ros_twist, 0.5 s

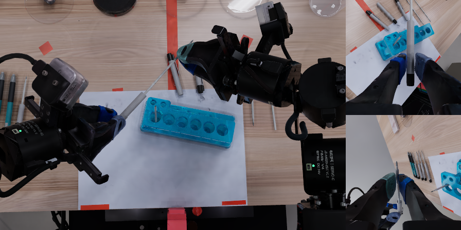R 308 -13 181, 40 79 -46, -33 -35 -88, 2. L 222 77 184, 30 -71 -64, -63 -65 42, 9. Camera 157 8 698, 13 -1 -99, -3 -100 0

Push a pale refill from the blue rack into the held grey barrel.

right_twist: {linear: {x: -0.021, y: 0.020, z: 0.000}, angular: {x: 0.00, y: 0.00, z: 0.00}}
right_gripper: {position: 0.000}
left_twist: {linear: {x: 0.000, y: 0.000, z: 0.000}, angular: {x: 0.00, y: 0.00, z: 0.00}}
left_gripper: {position: 0.000}
